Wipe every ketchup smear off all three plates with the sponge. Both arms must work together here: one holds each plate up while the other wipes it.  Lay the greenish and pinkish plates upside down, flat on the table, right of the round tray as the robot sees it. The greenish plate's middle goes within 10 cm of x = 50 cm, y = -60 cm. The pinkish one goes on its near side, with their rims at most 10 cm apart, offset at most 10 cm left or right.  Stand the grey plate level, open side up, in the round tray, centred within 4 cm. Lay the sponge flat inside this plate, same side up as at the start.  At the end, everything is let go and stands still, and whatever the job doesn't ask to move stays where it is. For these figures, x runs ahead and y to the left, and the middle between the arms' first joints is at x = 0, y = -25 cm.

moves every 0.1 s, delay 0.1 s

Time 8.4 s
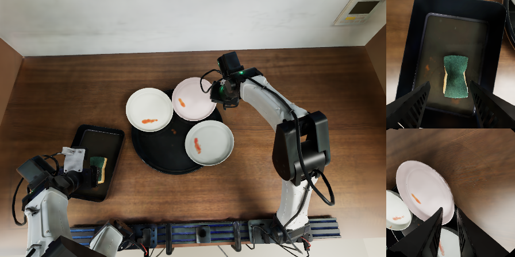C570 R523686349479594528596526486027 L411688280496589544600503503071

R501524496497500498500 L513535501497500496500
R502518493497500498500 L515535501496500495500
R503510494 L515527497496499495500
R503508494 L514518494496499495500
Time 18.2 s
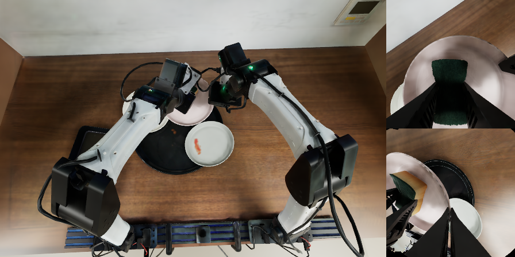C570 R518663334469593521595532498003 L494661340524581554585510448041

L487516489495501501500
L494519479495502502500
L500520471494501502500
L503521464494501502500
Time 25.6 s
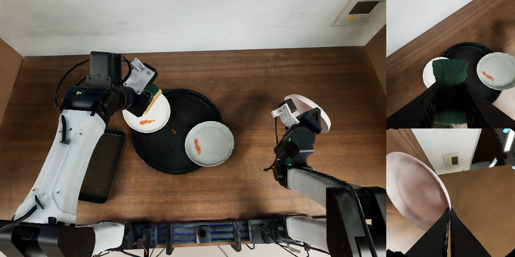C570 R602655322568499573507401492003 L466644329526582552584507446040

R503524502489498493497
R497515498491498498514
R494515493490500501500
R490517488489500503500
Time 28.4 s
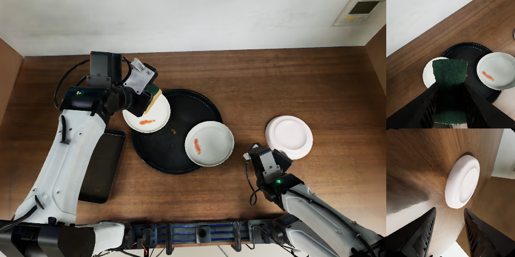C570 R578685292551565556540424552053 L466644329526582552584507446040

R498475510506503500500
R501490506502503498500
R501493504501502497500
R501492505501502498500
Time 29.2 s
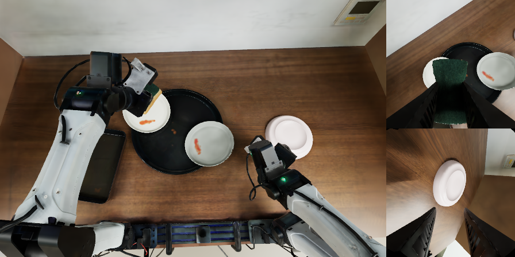C570 R578679295552562558541422546053 L466644329526582552584507446040

hold
hold
hold
hold
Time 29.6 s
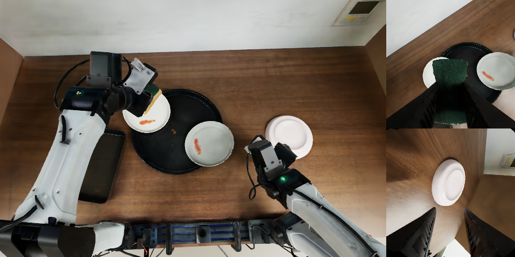C570 R578679295553562558541421546053 L466644329526582552584507446040

R486499507498501506500
R473499514495503512500
R470499516497504514500
R466500517497506518496
R463502515496507520500
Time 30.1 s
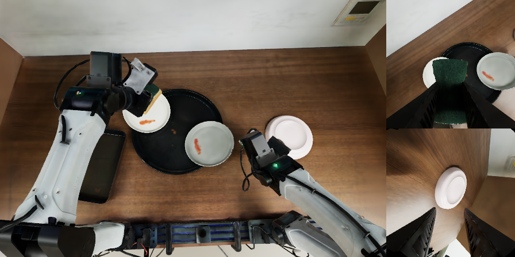C570 R572677299551568554547426549053 L466644329526582552584507446040

R463502516496506520500
R461502516496507521500
R459503516494507522500
R461504515494506521500
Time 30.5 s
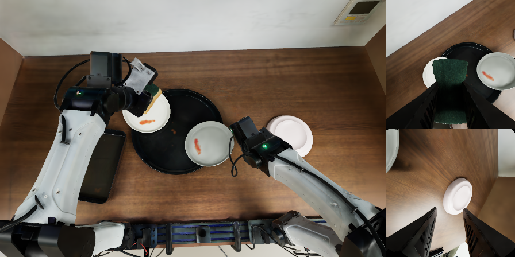C570 R559676306541579546563439549050 L466644329526582552584507446040

R460503515493506521494
R458503514492506521494
R460503513493505520500
R459503513493505521500
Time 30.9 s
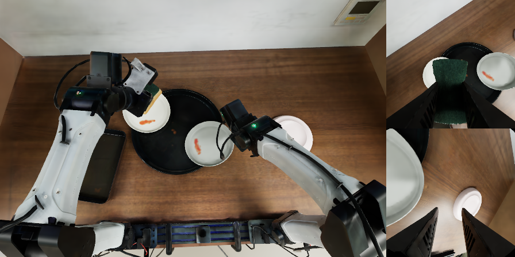C570 R549675312531586540574452547045 L466644329526582552584507446040

R458503513491505521500
R460503513492505520500
R458503512492505520494
R457502512491505521494
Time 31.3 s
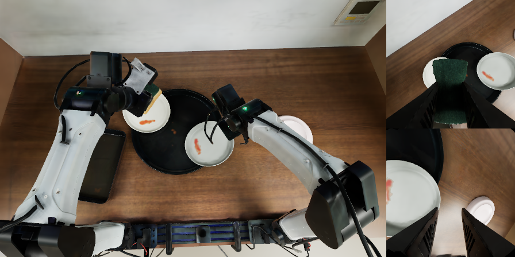C570 R537674318515593533585470544042 L466644329526582552584507446040

R460502512491505520500
R459502512491505520500
R457502512490505521500
R460502511491505519500
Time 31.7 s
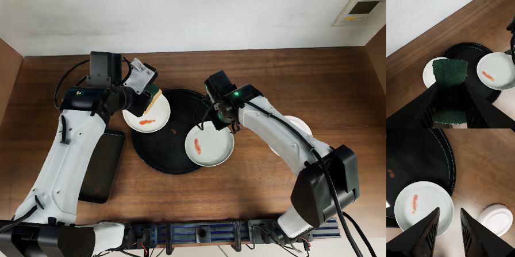C570 R527674324503596527590486541039 L466644329526582552584507446040

R458504511490505520494
R457506512490505520494
R457506512490504520500
R457509510490504519500
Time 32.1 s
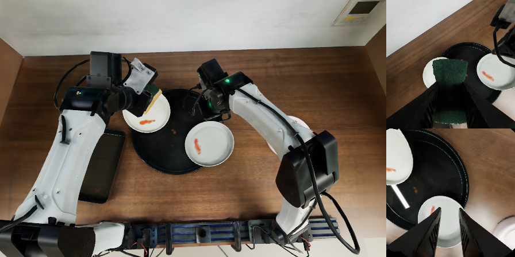C570 R515674330488597522593504535034 L466644329526582552584507446040

R455511510490504519500
R453513511490504519500
R464510506492502515500
R465513506492502515500
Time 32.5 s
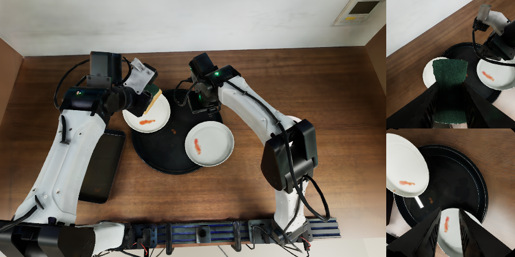C570 R503677335474595516593520530034 L466644329526582552584507446040

R464514508493502514500
R462517510494502514500
R466519506493501512500
R471516503493501511500
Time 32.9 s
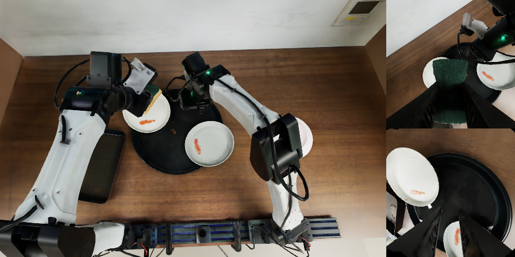C570 R493681339465593514592531525034 L466644329526582552584507446040

R476511504495501510500
R480509503496500509500
R482508501496499508500
R484508500496499507500
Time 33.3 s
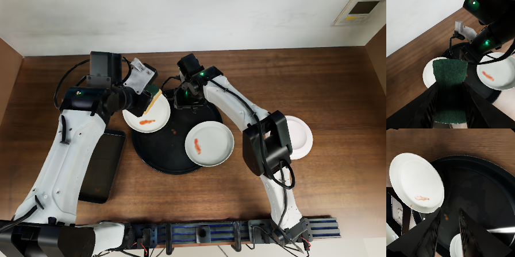C570 R487685341459590512590538522034 L466644329526582552584507446040

R485508500497499506500
R486508500497499506500
R486508500497499506500
R487507500497499506500
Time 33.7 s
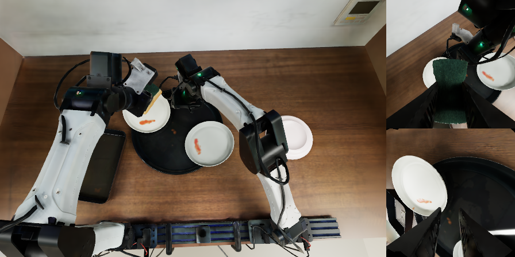C570 R484686342456589512589541520034 L466644329526582552584507446040

R490506499497498505500
R492505498497498504500
R493504498498498504500
R494504497498498503500
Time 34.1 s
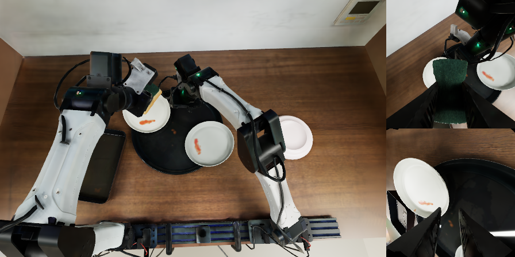C570 R483687343455589511588542519034 L466644329526582552584507446040

R495505496498498503500
R495504497498498503500
R496505497498498503500
R498505497498498502500
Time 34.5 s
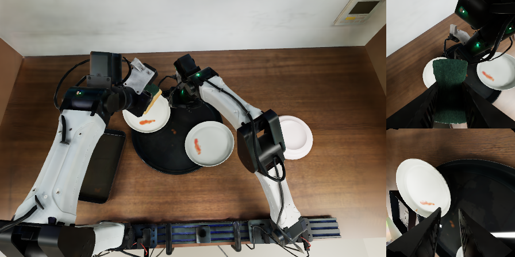C570 R482687343453588511587544520034 L466644329526582552584507446040

R499504498
R500502499
R501502499
R502502500
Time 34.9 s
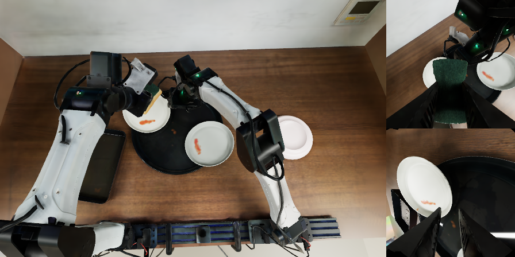C570 R481687342451587509586546520034 L466644329526582552584507446040

R502502500
R502502499
R502502499
R502502499
R502502499
R502502500
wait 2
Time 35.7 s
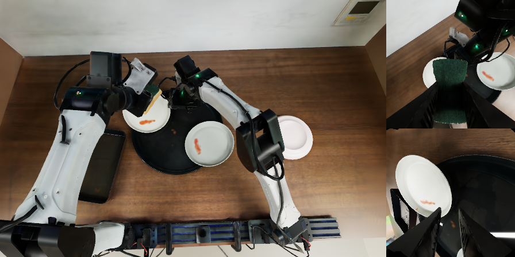C570 R481688342452587509586546520034 L466644329526582552584507446040

hold
R497509499498504501487
R493517497495508503487
R491522496494509503493
R489522495494507502500
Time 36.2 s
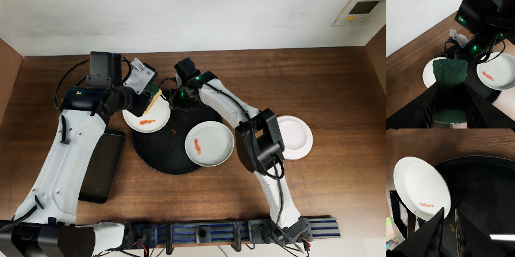C570 R481691343450586511586548518021 L466644329526582552584507446040

R487521494495505501500
R486519495496503501500
R489513495496502501500
R493507497497502500500
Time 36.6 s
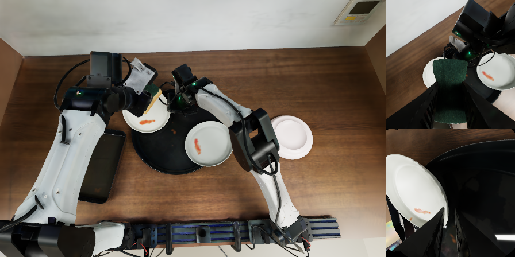C570 R478697342450586510586549514021 L466644329526582552584507446040

R495502498
R495502499
R495502498498502500479
R494502498498501500479
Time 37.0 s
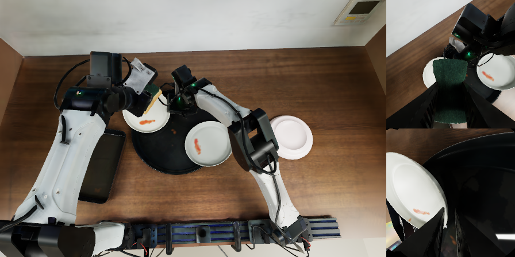C570 R477698342450586509586549513013 L466644329526582552584507446040

R496500500499501500495
R500503500
R500503500
R500502500
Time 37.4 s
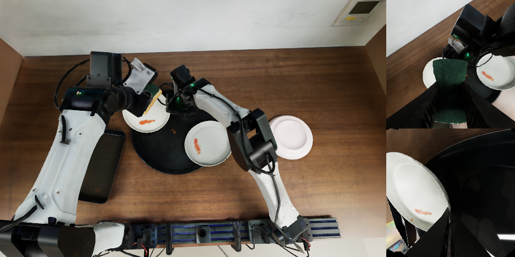C570 R476698342449585509586550512003 L466644329526582552584507446040

R500502500
R501502499
R501487501
R502472502
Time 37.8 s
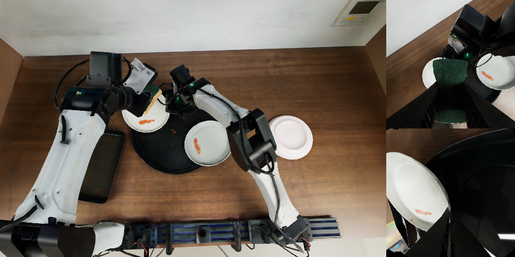C570 R476697342449586508586550511003 L466644329526582552584507446040

R501471504
R507463507505502501497
R515456505506503501497
R524446502506504500497
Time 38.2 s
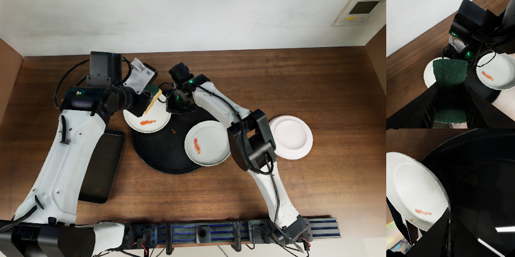C570 R478696340454589505589546508003 L466644329526582552584507446040

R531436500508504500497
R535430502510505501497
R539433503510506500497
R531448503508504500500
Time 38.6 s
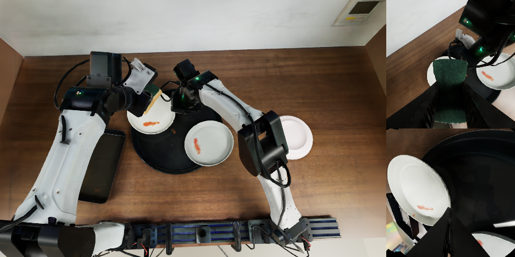C570 R486686337458590508591542505001 L466644329526582552584507446040

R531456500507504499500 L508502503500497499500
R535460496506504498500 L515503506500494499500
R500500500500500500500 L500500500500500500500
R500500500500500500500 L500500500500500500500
